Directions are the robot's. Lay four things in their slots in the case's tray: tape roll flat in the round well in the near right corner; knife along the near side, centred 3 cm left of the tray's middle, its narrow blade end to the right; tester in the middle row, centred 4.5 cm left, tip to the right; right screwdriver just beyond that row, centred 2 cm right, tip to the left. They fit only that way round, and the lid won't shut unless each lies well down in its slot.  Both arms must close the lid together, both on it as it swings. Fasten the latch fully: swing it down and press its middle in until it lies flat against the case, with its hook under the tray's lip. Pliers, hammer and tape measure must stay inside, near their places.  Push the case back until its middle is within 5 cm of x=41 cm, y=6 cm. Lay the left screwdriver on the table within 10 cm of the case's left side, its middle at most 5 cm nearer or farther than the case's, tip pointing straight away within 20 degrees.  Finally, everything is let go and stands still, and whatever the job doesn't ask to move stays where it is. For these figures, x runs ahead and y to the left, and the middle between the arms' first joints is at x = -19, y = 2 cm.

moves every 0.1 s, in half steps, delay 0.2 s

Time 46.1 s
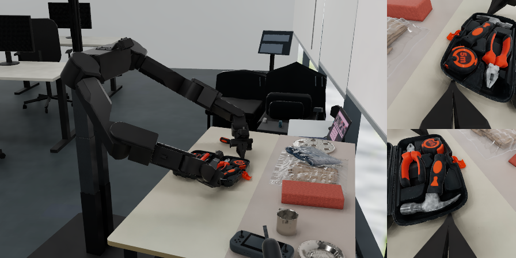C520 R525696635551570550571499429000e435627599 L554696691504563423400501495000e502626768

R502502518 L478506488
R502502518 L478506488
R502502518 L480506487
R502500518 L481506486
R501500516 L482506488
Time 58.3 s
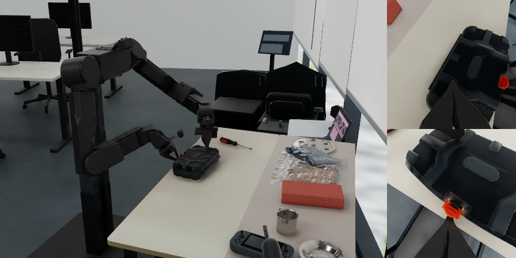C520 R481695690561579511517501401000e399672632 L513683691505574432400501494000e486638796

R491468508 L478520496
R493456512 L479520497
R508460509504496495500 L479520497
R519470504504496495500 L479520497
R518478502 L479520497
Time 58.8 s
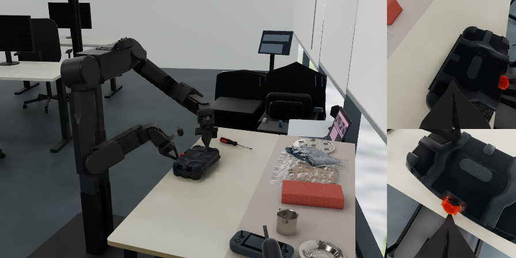C520 R481692689560580509515499401000e400672632 L513683690505573432400501494000e486638796

R521484496 L479520497
R526486495 L479520497
R528486491 L479520497
R525488491 L479520497
R525492491 L479520497
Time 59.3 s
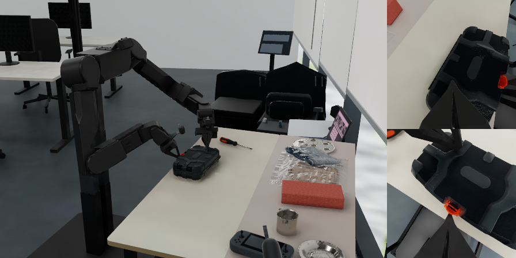C520 R482690689560580511518501402000e402671631 L513683690505573432400501494000e486638796

R527494490 L479520497
R532498486498504494500 L477520498
R531498485498504494500 L477520498
R526498485 L476520499
R526498485 L477518501
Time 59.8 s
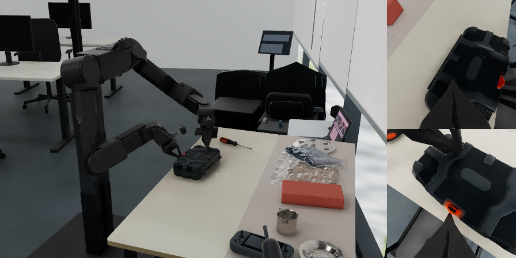C520 R484690689560579513519502402000e403671631 L514683690505573432400501493000e486639796

R524498486 L477518501
R524498486 L477518501
R524498486 L477518501
R524498486 L477518501
R524498486 L477518501
R524498486 L477520501
R524498486 L477518501
R524498486 L477518501
R524498486 L477518501
R524498486 L476518499
R524498486 L476518499
R522498486501510497514 L477512501
R520498487502514496507 L477504501
R516502487507526496516 L477484501
R508504490510536493510 L479464502
R500504500513538494522 L493448512502498499514
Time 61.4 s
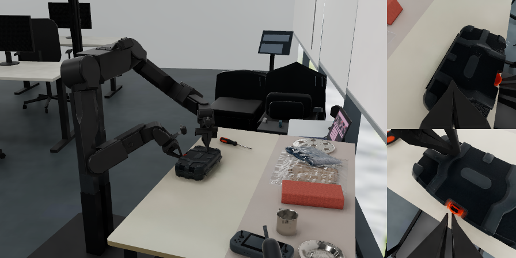C520 R485690688562578511514503401007e402671632 L513683690505574433400500493000e486639796

R490504514517534496516 L511434519499492496506
R488504522517530493522 L528444546501484494507
R488502522516530492515 L542454563501476494500
R491504518512520497508 L530466549501482497500
R492502520511516498515 L524482551503482498508
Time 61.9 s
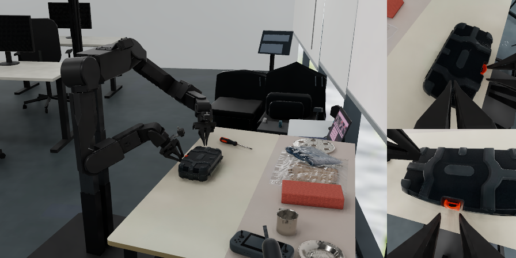C520 R485691686569572496479514403041e396676645 L514676697509578438401499484007e485636801

R494498513510522493514 L526488557504478499508
R491502518511522495508 L528488568504478499500
R492506520511518498511 L536488577506474498508e472488545
R499502513508518494511 L536488572504474499507e473492539
R501500512508518494507 L530488564503476501500
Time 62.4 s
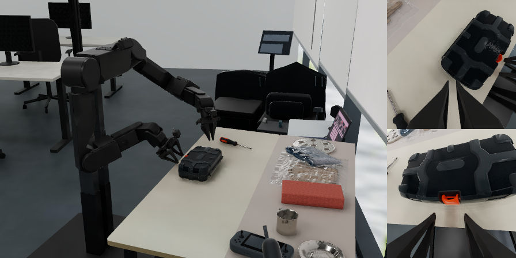C520 R483691687570570489466520408057e391678654 L519677710518582445406499467016e482633809

R507504507508508497500 L536488569507474500508
R517504501 L538486571506474501508
R522502490501500497500 L533486567504476499505
R532498486501494494500e525496469 L536490572506474501508
R538496482500490493500e529494457 L536490572506474501507
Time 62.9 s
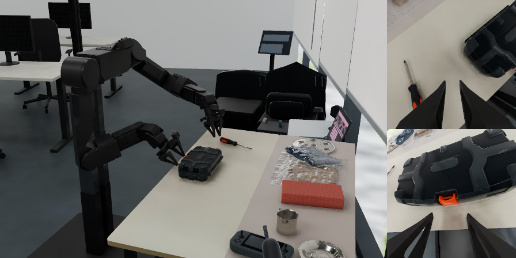C520 R484693687571569486458525413065e390679658 L526679726526586456415499447027e477631816

R538494467493488493500 L539490573506474501500
R538496470496490493500 L538494576505474504507
R545496463496490493500 L541496576505472504507
R543496464496492493500 L538494568506476501500e485494517
R549494462494490492500 L532502558503480501500e486500512
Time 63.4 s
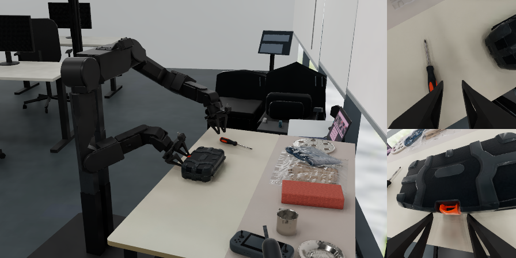C520 R493693684575565495471527408065e395677649 L534681744531590468430499429040e473628822

R555496463496488491500 L529510551503480501500
R564496460494490492500 L522516536503486501500
R566496461494494492500 L518514519501494497500
R567496470496498491500 L511508509
R566498473496500491500 L508506504
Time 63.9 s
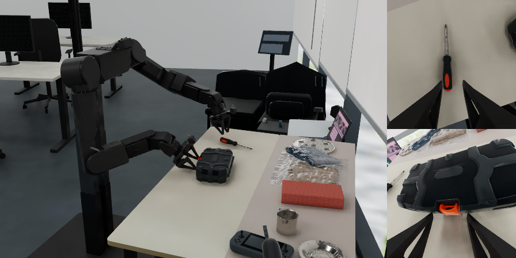C520 R505693677580560503483527405065e402675642 L538686753532591475439499421040e471628823

R568498479497506492500 L506496498
R569498485498510494500e547496527 L506494498
R567498496500514493500 L506490501
R566500502500518493500 L506490501
R549500506501514494500 L506490501
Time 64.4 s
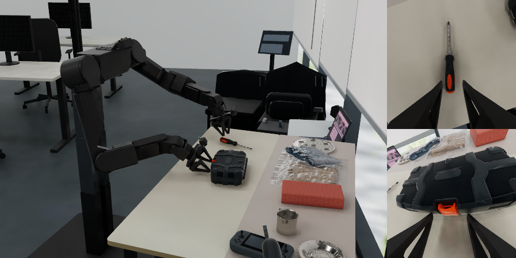C520 R519693672584555498482525405066e410673641 L538688754532591475439499420040e471629823

R537498505501510497500 L506490501
R518498505 L504490499
R511498505 L504492499
R500496507 L506492501
R494494509 L506494501
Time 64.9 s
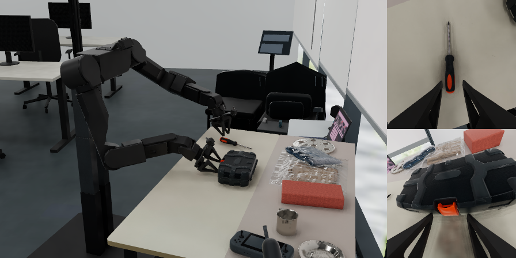C520 R527693672585552491474525407066e417672647 L538688754532591475439499420040e471629823

R476482514502500503500e493500490 L503494501
R464468519503498505500e490500485 L502496499
R476460528503492498500
R480464520504494499500
R478472517503496505500
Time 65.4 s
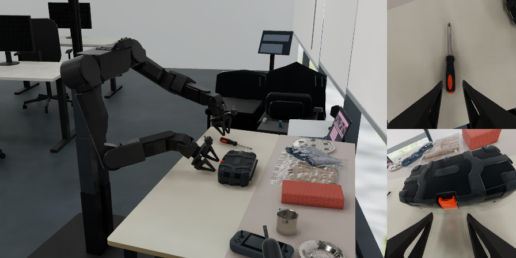C520 R523691673583556491473525407066e416672646 L539687754533591475440499420040e471629823

R479466516501496502500
R483468518503496501500
R487472516503496501500
R492476513
R494476509502496499500
